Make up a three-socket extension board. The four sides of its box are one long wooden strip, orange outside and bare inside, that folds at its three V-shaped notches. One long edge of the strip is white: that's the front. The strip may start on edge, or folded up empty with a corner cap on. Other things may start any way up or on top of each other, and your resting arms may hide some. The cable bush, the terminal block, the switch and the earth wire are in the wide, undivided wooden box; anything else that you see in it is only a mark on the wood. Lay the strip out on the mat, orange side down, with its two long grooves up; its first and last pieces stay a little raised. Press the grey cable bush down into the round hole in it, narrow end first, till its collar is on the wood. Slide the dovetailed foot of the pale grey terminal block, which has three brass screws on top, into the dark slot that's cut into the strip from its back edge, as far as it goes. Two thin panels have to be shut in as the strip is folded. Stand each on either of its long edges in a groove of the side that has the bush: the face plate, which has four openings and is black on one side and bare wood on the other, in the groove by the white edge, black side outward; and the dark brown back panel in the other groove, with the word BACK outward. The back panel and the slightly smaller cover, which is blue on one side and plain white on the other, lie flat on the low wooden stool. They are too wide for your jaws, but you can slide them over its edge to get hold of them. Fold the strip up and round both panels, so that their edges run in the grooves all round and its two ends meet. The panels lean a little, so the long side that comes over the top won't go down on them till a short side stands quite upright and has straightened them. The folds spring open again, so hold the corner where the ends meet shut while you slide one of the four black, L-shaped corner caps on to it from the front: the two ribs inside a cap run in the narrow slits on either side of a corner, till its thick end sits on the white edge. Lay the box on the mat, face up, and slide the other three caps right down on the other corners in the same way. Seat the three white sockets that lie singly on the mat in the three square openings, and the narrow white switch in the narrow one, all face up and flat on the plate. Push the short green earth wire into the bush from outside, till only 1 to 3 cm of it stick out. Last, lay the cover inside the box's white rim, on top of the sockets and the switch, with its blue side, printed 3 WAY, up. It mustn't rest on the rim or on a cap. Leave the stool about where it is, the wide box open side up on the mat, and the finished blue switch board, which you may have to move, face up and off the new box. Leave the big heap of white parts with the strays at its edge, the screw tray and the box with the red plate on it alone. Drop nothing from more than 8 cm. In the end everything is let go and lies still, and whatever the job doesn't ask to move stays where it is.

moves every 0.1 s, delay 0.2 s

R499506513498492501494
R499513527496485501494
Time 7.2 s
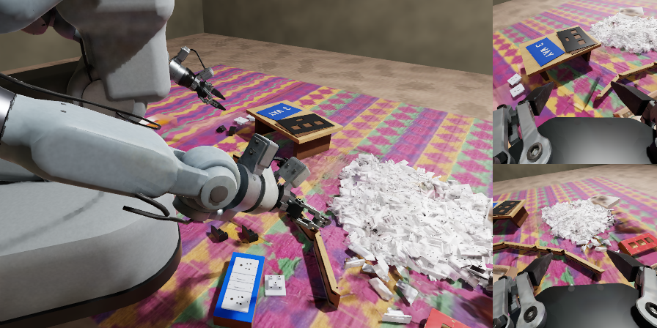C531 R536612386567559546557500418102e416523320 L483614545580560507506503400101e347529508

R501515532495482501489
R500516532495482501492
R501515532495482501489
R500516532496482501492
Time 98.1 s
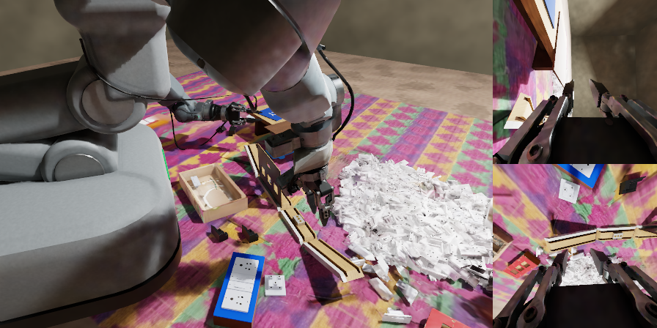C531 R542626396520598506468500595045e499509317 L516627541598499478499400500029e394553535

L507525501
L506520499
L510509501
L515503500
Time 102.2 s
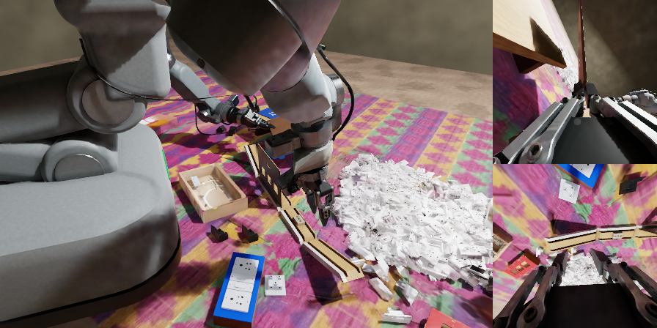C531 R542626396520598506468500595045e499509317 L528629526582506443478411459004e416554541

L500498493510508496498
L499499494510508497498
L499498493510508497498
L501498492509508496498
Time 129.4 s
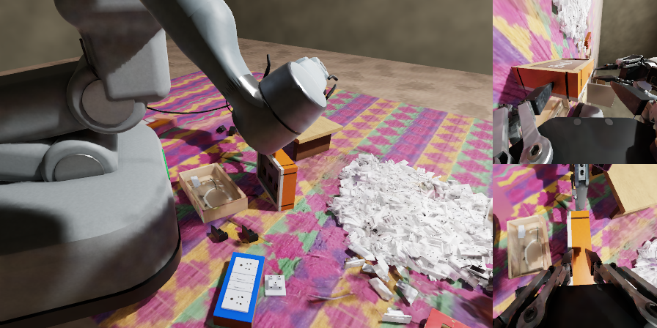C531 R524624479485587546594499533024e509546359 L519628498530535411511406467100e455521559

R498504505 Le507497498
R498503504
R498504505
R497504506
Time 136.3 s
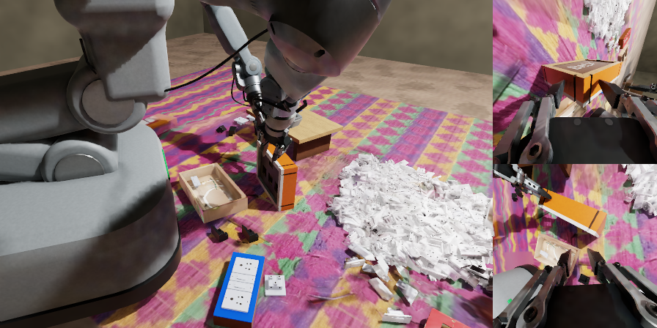C531 R516618449492590542570536438034e518511335 L520634499523570433522429433064e458503564

R495497491499510504500 L495505501
R496497491499510504500e498493494 L495505501
R496498491499510505500e498493495 L495505501
R499498495499506502500 L496505501
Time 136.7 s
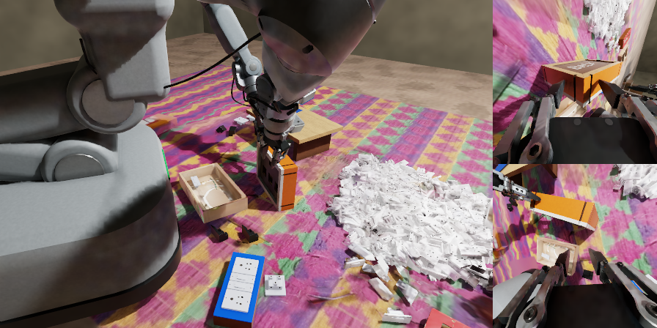C531 R514618444492591542557538427039e516509332 L520634499523570433522429433064e458503564

R500498497499505502500 L496505501
R497498496500506503500 L495505501
R498498495500507502500 L495505501
R497498495499507503500 L496505501
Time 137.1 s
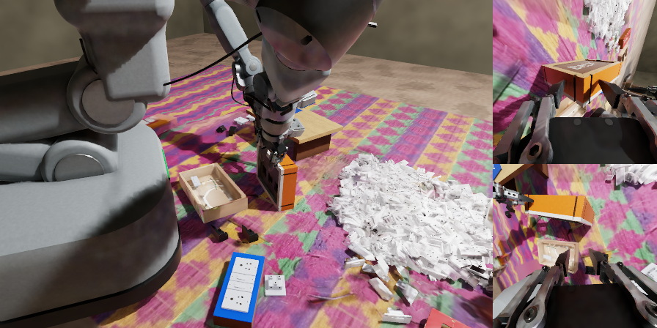C531 R514618441493591540548539422039e515508331 L520634499523570433522429433064e458503564

R497498496499507503500 L496505501
R499499496500507503500 L495505501
R498498498500504502500 L495505501
R500497501 L495505501
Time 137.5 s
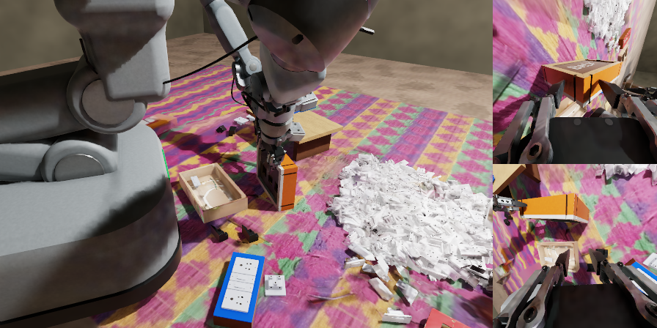C531 R513619438493592539538539416039e514508329 L520634499523570433522429433064e458503564

R500497503 L496505501
R500497503 L496505501
R500497503 L495505501
R500498502 L495505501
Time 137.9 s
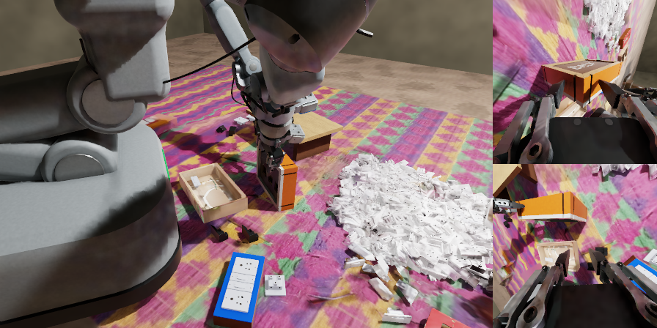C531 R513619438493592539537539416039e514507328 L520634499523570433522429433064e458503564

L495505501
L496505501
L496505501
L495505501
L495505501
L496505501
L495505501
R499501496499504502505 L495505501
R498502492499509504505 L496505501
R498504489498510504500 L496505501
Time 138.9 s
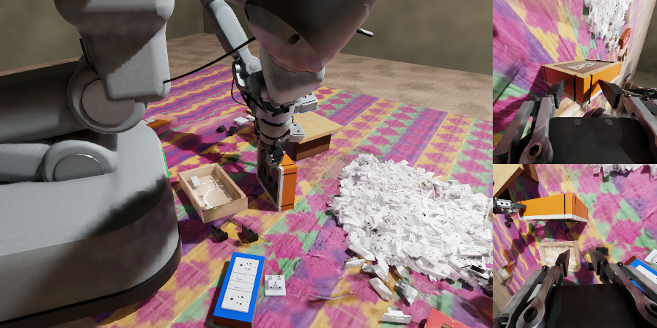C531 R512618439493591540534540415040e513507328 L520634499523570433522429433064e458503564

R496506488497510504500 L495505501
R496505490498510505500 L495505501
R496505490498510505500 L496505501
R498506490498510504500 L496505501
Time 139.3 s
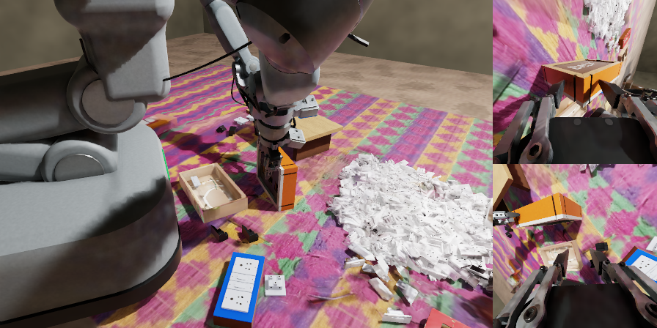C531 R512619435493592539520539410043e512507327 L520634499523570433522429433064e458503564

R497507490498510504500 L495505501
R497508489497510505500 L495505501
R497508490497510505500 L496505501
R499508490498510504500e492505495 L496505501
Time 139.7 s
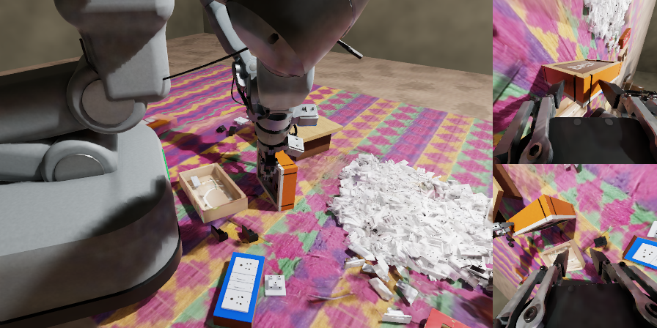C531 R510622432492592537502538407043e509508325 L520634499523570433522429433064e458503564

R498508490498510504500e492505495 L495505501
R497509490497511504500 L495505501
R498508491498510504500 L495505501
R497509491498510505500 L495505501
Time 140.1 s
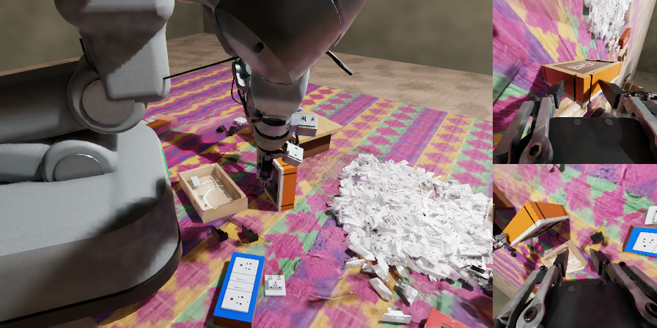C531 R510624429492593536488535407043e508509324 L520634499523570433522429433064e458503564

R499510491498510505500 L496505501
R498510493498509504500 L496505501
R499510493498510504500 L495505501
R498510494498510504500e492510498 L495505501
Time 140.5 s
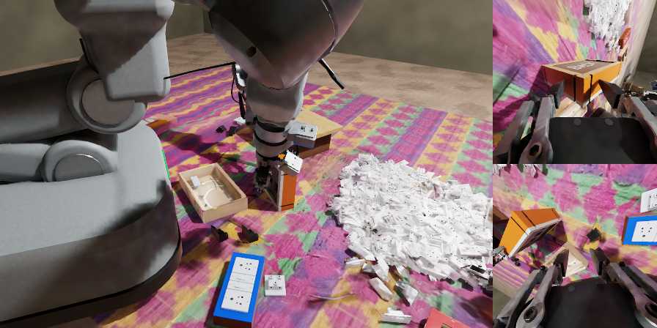C531 R509627426491593535470531410043e506510323 L520634499523570433522429433064e458503564

R499511494498510504500e491512497 L495505501
R496511494498510505500 L495505501
R498511494498509505500 L496505501
R498512494498509504500 L496505501
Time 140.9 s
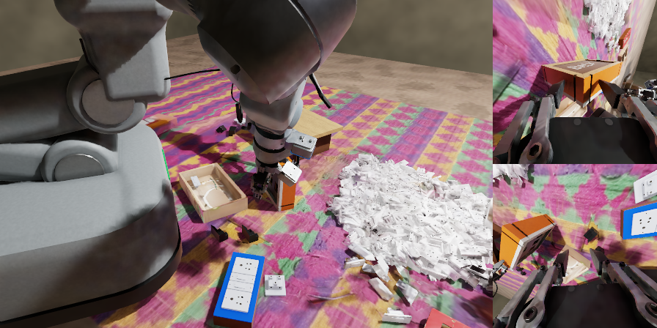C531 R508630424491594534457527414043e504513322 L520634499523570433522429433064e458503564

R499513494498510504500e490513498 L495505501
R497513494498510505500e487515498 L495505501
R498513494497511505500 L496505501
R499512494497511504500 L495505501
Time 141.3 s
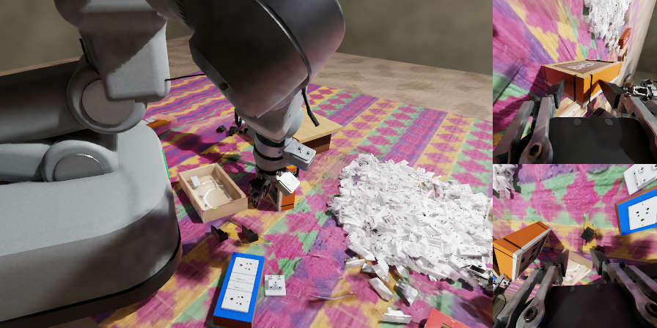C531 R508635423490594533444522420043e502516322 L520634499523570433522429433064e458503564

R498512494498510504500 L495505501
R498513494498510505500e484516498 L496505501
R498513494498510505500e481519498 L496505501
R497514494498512505500 L495505501
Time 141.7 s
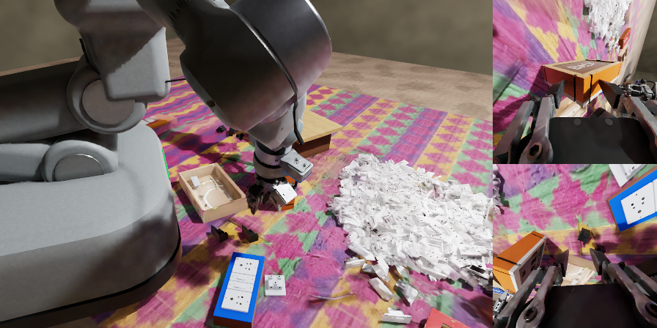C531 R508639421489594532431516429043e499520322 L520634499523570433522429433064e458503564

R497516492497513506500 L495505501
R497516493497513506500 L496505501
R497517493498513505500 L496505501
R497515494498510505500 L495505501
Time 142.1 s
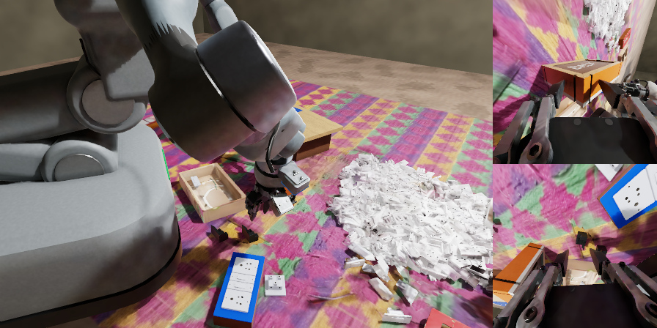C531 R507645419487594531418507444043e490529322 L520634499523570433522429433064e458503564

R496514495498508505500 L495505501
R499508497499505502500e483514502 L495505501
R497507497499503501500e483513502 L496505501
R497508499499503502500 L496505501
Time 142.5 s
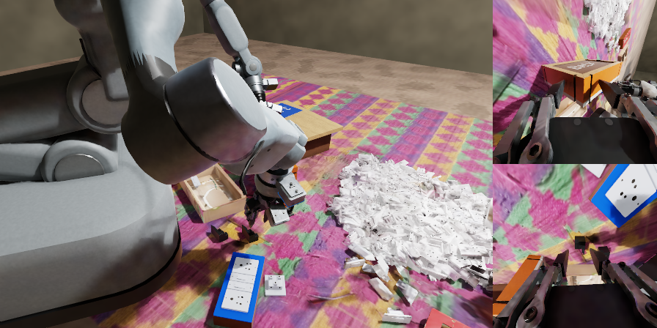C531 R507649418486594531412502453043e484535323 L520634499523570433522429433064e458503564

R497507499500502502500 L495505501
R498506498e485511504 L495505501
R498508499e481515505 L495505501
R496508502 L495505501
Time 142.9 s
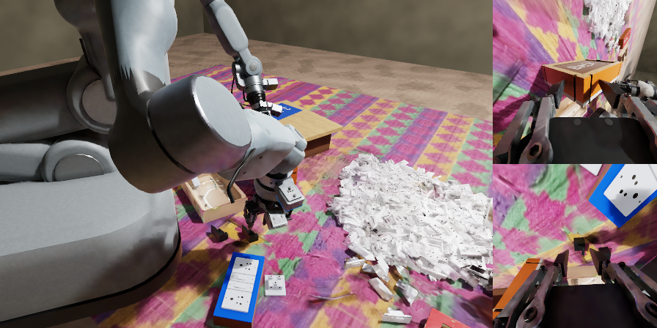C531 R507652418486594531411501455043e479539325 L520634499523570433522429433064e458503564

R497508500 L496505501
R498505499e489508504 L496505501
R498503499e490507503 L495505501
R497501499 L495505501
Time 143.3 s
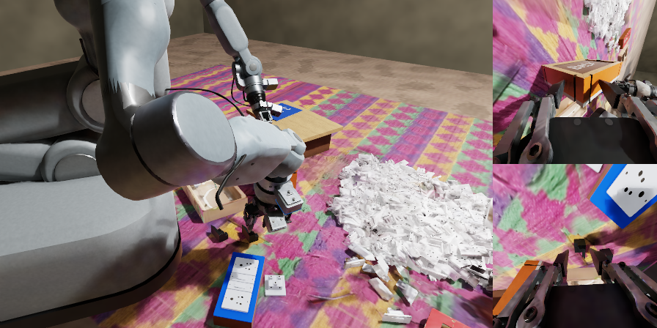C531 R506654419486594531410501456043e475543326 L520634499523570433522429433064e458503564

R499501498 L495505501
R498502498 L495505501
R498502498 L496505501
R498501498 L495505501
L495505501
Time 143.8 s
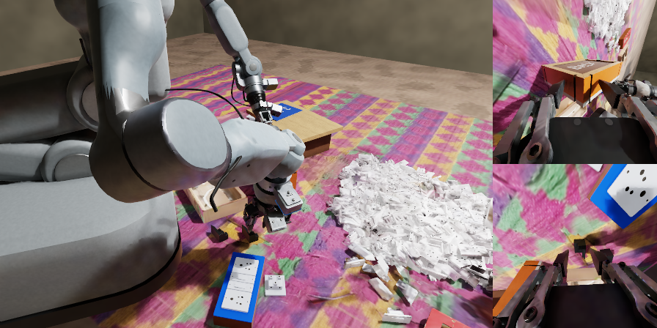C531 R506654419485594531410501456043e473544327 L520634499523570433522429433064e458503564

L496505501
L495505501
L495505501
L495505501
L495505501
R499508503 L496505501
R498515504 L496505501
R498517505e484517513 L495505501
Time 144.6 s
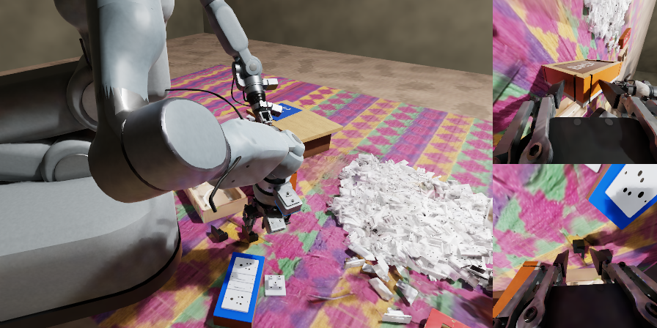C531 R506655418485594531410500456043e473545327 L520634499523570433522429433064e458503564

R501511503e481516512 L495505501
R499508503 L495505501
R500508502 L495505501
R500508503 L496505501
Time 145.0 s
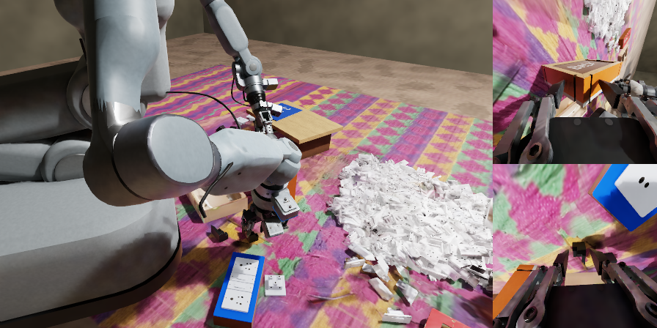C531 R505660420485594531410500456043e468550331 L520634499523570433522429433064e458503564

R500508503e488510509 L495505501
R501507503e487511510 L495505501
R498507503 L496505501
R500506501 L495505501
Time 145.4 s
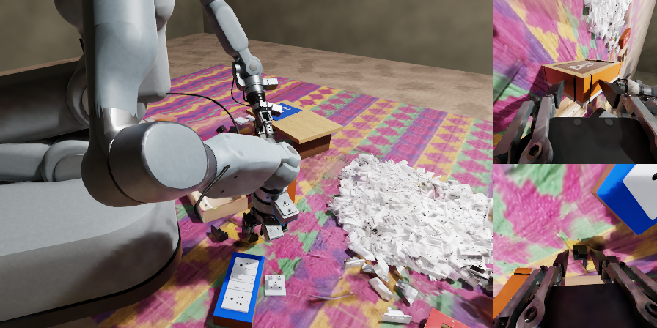C531 R504663421485594531410501455043e466552334 L520634499523570433522429433064e458503564

R501503501500501500460 L495505501
R502501501500501500460 L496505501
R501500502500501500469 L495505501
R501500501500501500473 L495505501
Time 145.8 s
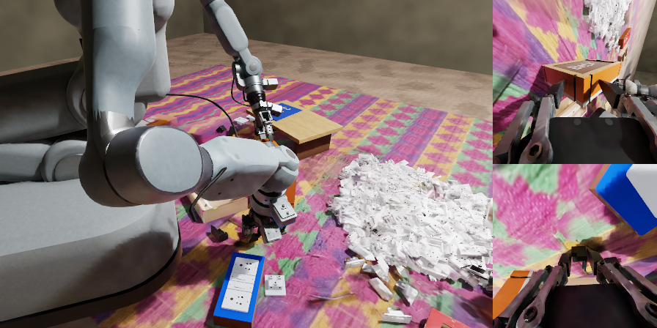C531 R504665421485594531410500456028e464554335 L520634499523570433522429433064e458503564

R502500501500501500473 L495505501
R501500501500500500473 L495505501
L496505501
L496505501
L495505501
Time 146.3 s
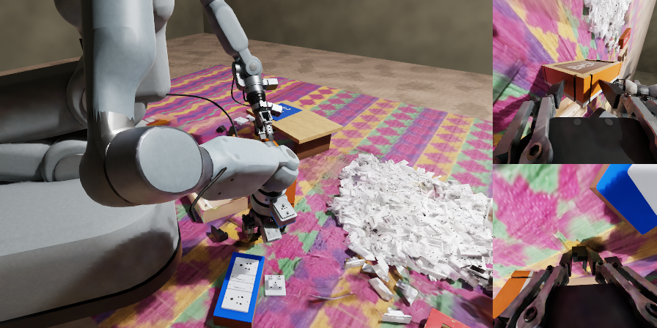C531 R504665421485594531410500457028e464553335 L520634499523570433522429433064e458503564

L495505501
L495505501
L495505501
L495505501
L495505501
L495505501
L495505501
L496505501
L496505501
L495505501
R500483504502498498490 L495505501
R499465508503495497490 L495505501
R498468517505489494490 L495505501
R498478525507485491490e498499498 L495505501
R495486527507484491490e498502502 L495505501
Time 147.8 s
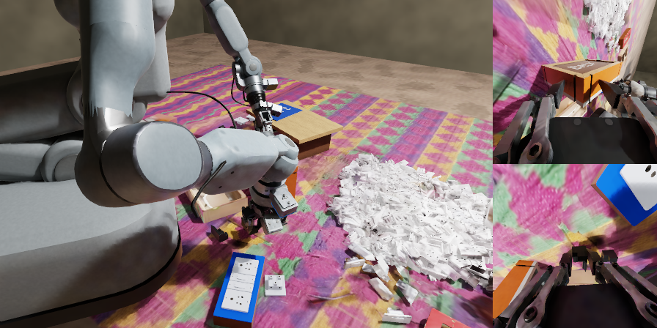C531 R504657423486594533413504451028e465552333 L520634499523570433522429433064e458503564

R495488528507485492490 L496505501
R496489527507485492490 L496505501
R498488527508485491490 L495505501
R497489525508484491490 L495505501
